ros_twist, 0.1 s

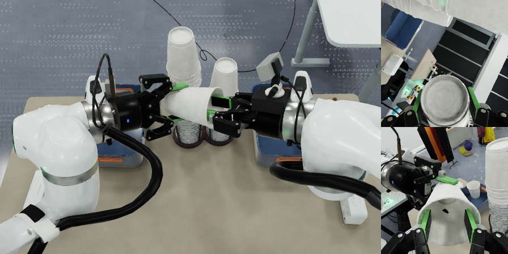R 461 -36 431, 41 87 -27, 81 -48 -34, 57. L 494 18 412, 42 -87 -26, 51 -1 86, 68. Camera 0 -4 1058, 55 1 -83, 0 -100 -2

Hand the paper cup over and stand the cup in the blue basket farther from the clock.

right_twist: {linear: {x: 0.004, y: -0.016, z: 0.001}, angular: {x: 0.00, y: 0.00, z: 0.00}}
right_gripper: {position: 0.057}
left_twist: {linear: {x: 0.000, y: 0.004, z: -0.002}, angular: {x: 0.00, y: 0.00, z: 0.00}}
left_gripper: {position: 0.068}
